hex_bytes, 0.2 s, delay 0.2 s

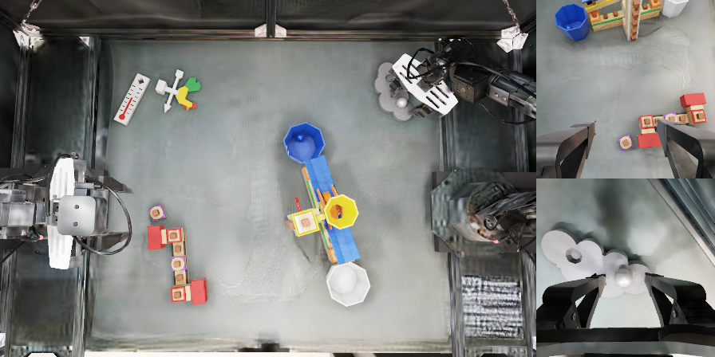R 326 833 263, 0 100 0, 70 0 -71, 47. L -227 593 3, 57 82 0, 0 0 -100, 58. Camera 864, 1 100 10, 100 -1 0

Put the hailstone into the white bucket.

80E7FB7F48048087F8C00800800800800800800095
